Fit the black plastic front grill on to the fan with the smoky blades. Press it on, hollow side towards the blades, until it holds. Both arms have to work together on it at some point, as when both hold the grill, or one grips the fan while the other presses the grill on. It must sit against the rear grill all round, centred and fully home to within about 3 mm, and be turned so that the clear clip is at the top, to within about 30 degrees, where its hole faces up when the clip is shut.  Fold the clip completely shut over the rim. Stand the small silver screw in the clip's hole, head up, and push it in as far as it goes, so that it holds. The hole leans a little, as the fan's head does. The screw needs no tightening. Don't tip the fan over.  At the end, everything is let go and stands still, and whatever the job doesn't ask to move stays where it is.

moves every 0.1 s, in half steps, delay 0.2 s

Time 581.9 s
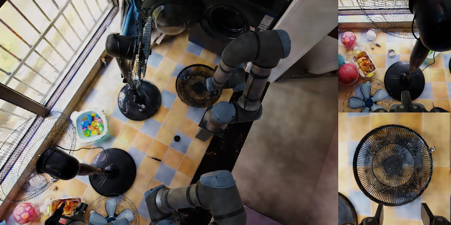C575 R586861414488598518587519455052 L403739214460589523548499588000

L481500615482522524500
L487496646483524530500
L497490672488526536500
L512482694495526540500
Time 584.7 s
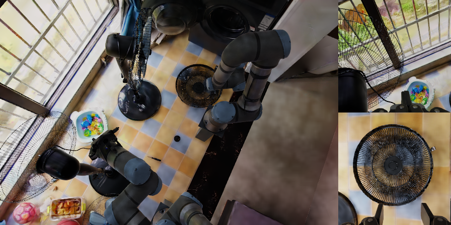C575 R586861414488598518587519455052 L418730284432560541567529569000

L645496704502530541500
L624500660502524532500
L658504662506524532500
L693512656509524533500
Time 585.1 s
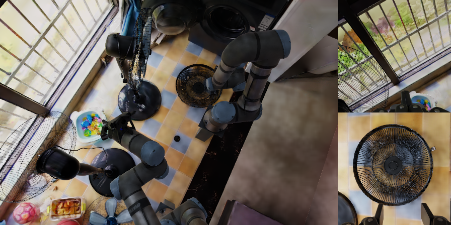C575 R586861414488598518587519455052 L429729305428550548569539561000

L663512620507518525500
L700520620511520528500
L731528605515522526500
L690524579512518521500
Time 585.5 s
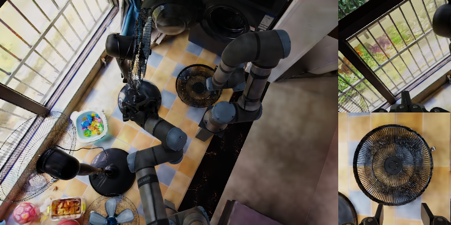C575 R586861414488598518587519455052 L449730323427539556569547556000

L718534568514518520500
L729540549516518519500
L743546533517518516500
L738550516518516514500
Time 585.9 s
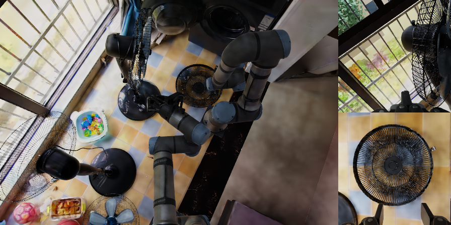C575 R586861414488598518587519455052 L473733334429529564568550553000

L708546501514514511500
L658538494512510507500
L603526493507508506500
L559516494504504505500
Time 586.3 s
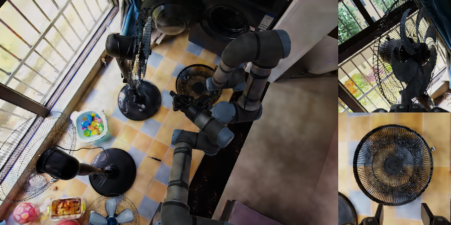C575 R586861414488598518587519455052 L501738338432520570569551552000

L530508497
L514504498
L506502499
hold
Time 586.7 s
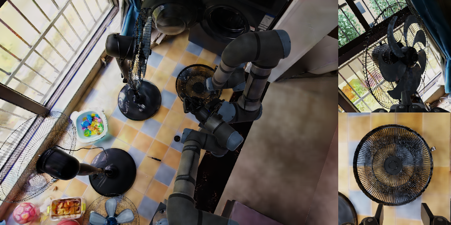C575 R586861414488598518587519455052 L510740337433517572569551552000

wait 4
R501504502498498501500
R502514508495496503500
R502532519490492507500
R506554531485488511500
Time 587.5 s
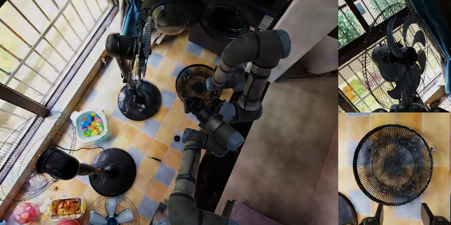C575 R586861414488598517587519455052 L511740337433516573569551552000

R510580544482484517500
R517604554478480524500
R526630561475478532500
R537652564476476538500
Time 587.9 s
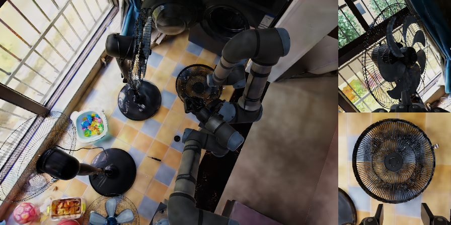C575 R586867417483598511588520458052 L511740337433516573569552551000

R548674564477476546500
R561692560482478555500
R573706552488480563500
R583716540497484568500
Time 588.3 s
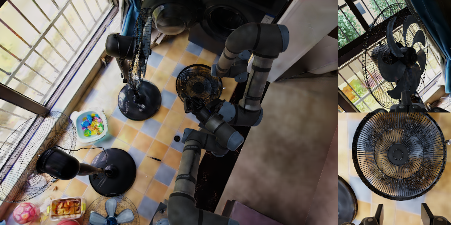C575 R590884425469595499589529464052 L511740337433516573569551551000

R590724526506490573500
R595728510515498575500
R597726494523506573500
R596722479529514570500
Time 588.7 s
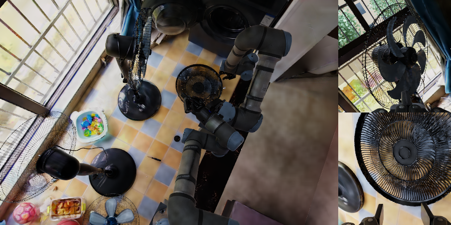C575 R600909430445583492580551469052 L511740337433516573569551552000

R592714465535520565500
R585702455539526559500
R576686446543530553500
R566668442541532545500
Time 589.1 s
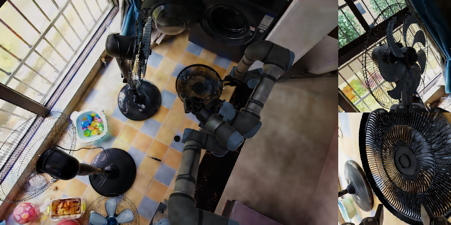C575 R611936429422563503560575473052 L511740337433516573569551552000

R555648443539532537500
R543624446533530528500
R531598454528526522500
R521570466520520515500
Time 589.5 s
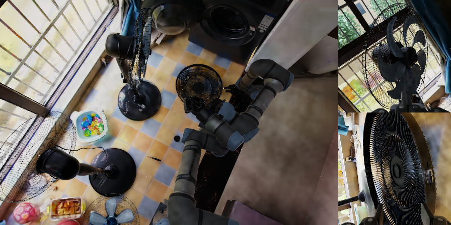C575 R619957423413544522541589480052 L511740337433516573569551552000

R514546478513512509500
R507526488509508505500
R504514494505504502500
R501506497
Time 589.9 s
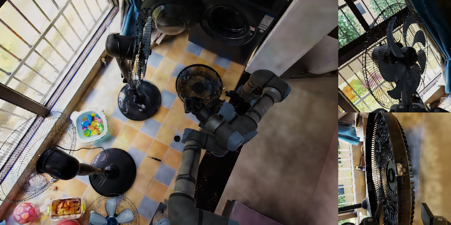C575 R623966418413536533533593486052 L511740337433516573569551552000

R501504497
hold
hold
hold
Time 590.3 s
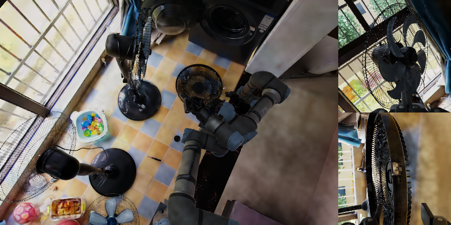C575 R623967418413534535532594487052 L511740337433516573569551552000

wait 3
R488502503
R479506508
R471508509
R467510509
R467510509
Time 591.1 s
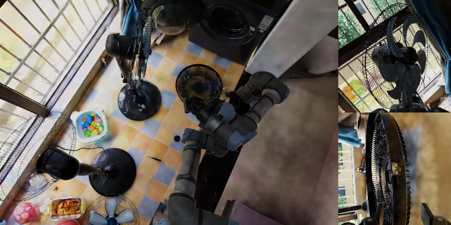C575 R622968418413534535532594487052 L511740337433516573569551552000

R467508509
R473508508
R475506507
R477506507
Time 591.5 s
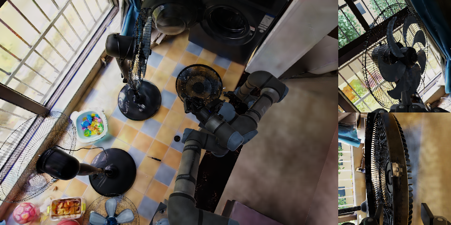C575 R619969419413534535532594487052 L511740337433516573569551552000

R478506506
R478506506
R480506505
R482506504
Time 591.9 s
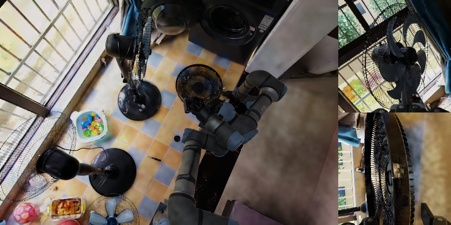C575 R616970420413534535532594487052 L511740337433516573569551552000

R484504503
R486504502
R486504502
R487504502
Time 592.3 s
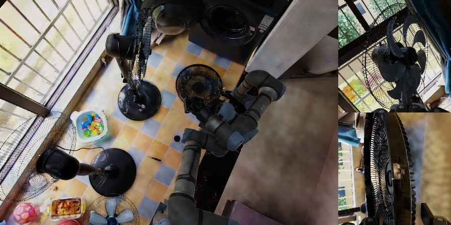C575 R614970421413534535532594487052 L511740337433516573569551552000

R487502502
R490502502
R490502502
R490502502
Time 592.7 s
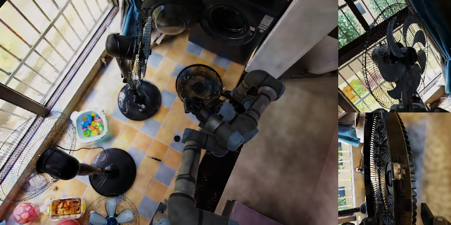C575 R613971421413534535532594487052 L511740337433516573569551552000

R490502502
R490502502
R490502502
R489502501
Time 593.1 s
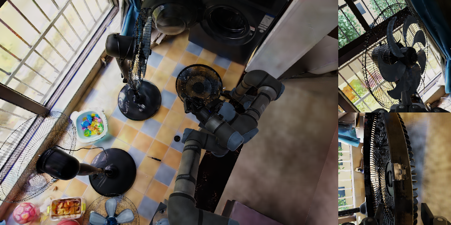C575 R612971421413534535532594487052 L511740337433516573569551552000

R489502501
R489502501
R492502502
R494502501
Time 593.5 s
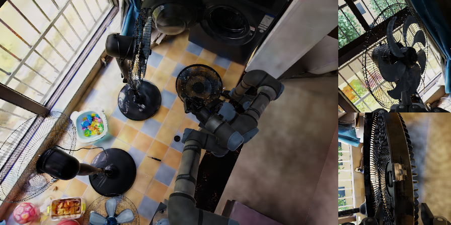C575 R611971421413534535532594487052 L511740337433516573569551552000

hold
hold
hold
hold
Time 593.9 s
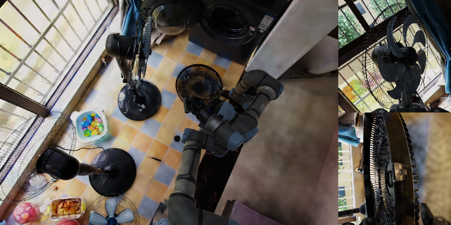C575 R610971422413534535532594487052 L511740337433516573569551552000

R500500500500500500460
R500500500500500500460
R500500500498500501460
hold
R500500500500500500460
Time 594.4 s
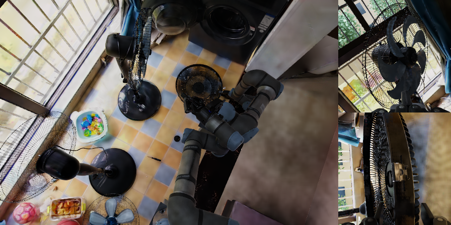C575 R610972422413534535532594487048 L511740337433516573569551552000

R500500500500500500467
R502500499500500500467
R502500499500500500467
hold
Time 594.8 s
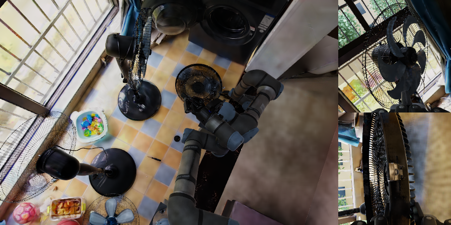C575 R610972422413534535532594487033 L511740337433516573569551552000

hold
hold
hold
hold
